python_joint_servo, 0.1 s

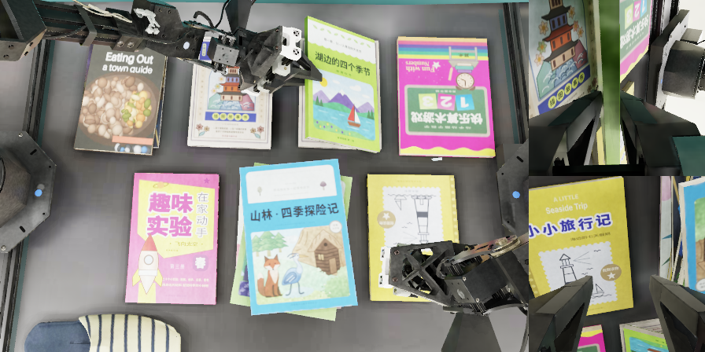R joints 29 -11 28 -4 68 -53, -134 -187 174, 2 12 -99, 11 99 12, 40. L joints 30 28 21 60 -34 -131, 190 -58 85, -3 -90 -44, 1 -44 90, 10. Camera -169 0 809, 25 2 -97, 2 -100 -2
right.servo_j([0.498, -0.195, 0.492, -0.078, 1.180, -0.927])
right.gripper.move(0.040)
left.servo_j([0.530, 0.493, 0.358, 1.050, -0.591, -2.283])
left.gripper.move(0.010)

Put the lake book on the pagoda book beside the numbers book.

right.servo_j([0.501, -0.213, 0.503, -0.076, 1.176, -0.915])
right.gripper.move(0.039)
left.servo_j([0.538, 0.515, 0.327, 1.050, -0.595, -2.277])
left.gripper.move(0.000)
